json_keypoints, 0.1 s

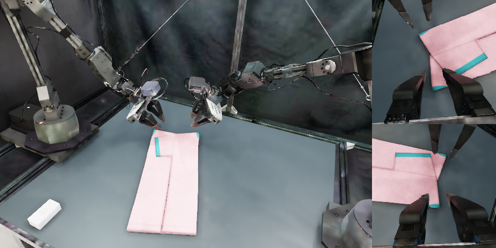R 217 67 78, -20 63 -75, 84 50 19, 31. L 184 176 56, 23 -69 -68, -97 -14 -19, 31. Camera -472 -222 588, 74 34 -57, 43 -90 2
{"right": {"points": [241.4, -8.6, 168.4, 195.9, 53.8, 73.1, 238.7, 79.4, 83.0]}, "left": {"points": [155.7, 259.0, 138.1, 159.0, 172.6, 51.1, 208.2, 179.6, 60.7]}}

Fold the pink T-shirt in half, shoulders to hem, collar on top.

{"right": {"points": [246.0, -6.1, 153.1, 197.0, 55.4, 59.1, 239.1, 80.9, 67.1]}, "left": {"points": [158.0, 257.9, 139.5, 160.4, 171.0, 53.2, 208.9, 177.9, 61.9]}}
